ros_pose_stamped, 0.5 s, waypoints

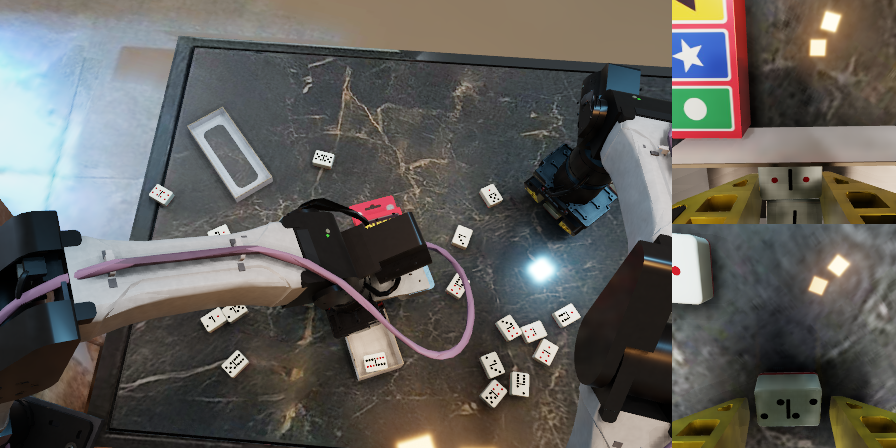R 482 -298 15, 5 -4 -100, -60 -80 0, 41. L 271 -64 24, 12 -18 -98, -83 -55 -1, 28. Camera 96 -82 729, 36 10 -93, 28 -96 0
right_pose: {position: {x: 0.4819, y: -0.2983, z: 0.0153}, orientation: {x: 0.948, y: -0.317, z: 0.033, w: 0.012}}
right_gripper: {position: 0.0413}
left_pose: {position: {x: 0.2711, y: -0.0643, z: 0.0235}, orientation: {x: 0.876, y: -0.470, z: 0.097, w: 0.049}}
left_gripper: {position: 0.0284}

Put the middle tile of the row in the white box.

right_pose: {position: {x: 0.4816, y: -0.2978, z: 0.0147}, orientation: {x: 0.948, y: -0.317, z: 0.034, w: 0.011}}
right_gripper: {position: 0.0249}
left_pose: {position: {x: 0.2711, y: -0.0645, z: 0.0248}, orientation: {x: 0.877, y: -0.469, z: 0.094, w: 0.047}}
left_gripper: {position: 0.0434}
